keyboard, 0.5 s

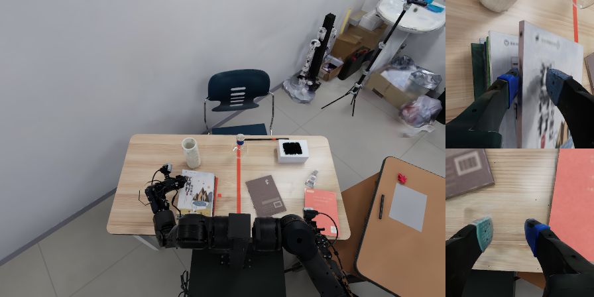R 330 1146 315, -7 76 64, 100 10 -1, 30. L -216 1097 512, 51 63 59, 82 -56 -10, 26. Camera 1218, -2 85 53, 100 2 0

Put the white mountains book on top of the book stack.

R> d1 f1 x1 L> d3 r16 z45
